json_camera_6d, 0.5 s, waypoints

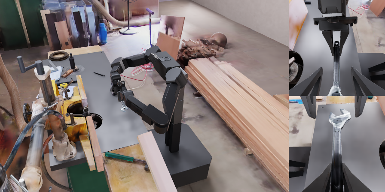R -181 15 1952, 26 94 -21, -95 21 -25, 19. L -158 3 1864, -27 6 96, 95 -18 27, 51. Base. Camera 1249, 0 -83 -56
{"right": {"position": [-0.181, 0.015, 1.952], "rotation": [0.187, -0.262, -0.947, -0.946, 0.211, -0.245], "gripper": 0.019}, "left": {"position": [-0.158, 0.003, 1.864], "rotation": [-0.187, -0.982, 0.006, 0.945, -0.178, 0.273], "gripper": 0.051}, "base": [0.000, 0.000, 0.000]}

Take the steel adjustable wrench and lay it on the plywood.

{"right": {"position": [-0.183, 0.011, 1.946], "rotation": [0.199, -0.268, -0.943, -0.946, 0.198, -0.256], "gripper": 0.000}, "left": {"position": [-0.160, 0.005, 1.867], "rotation": [-0.192, -0.981, 0.005, 0.945, -0.183, 0.270], "gripper": 0.052}, "base": [0.000, 0.000, 0.000]}
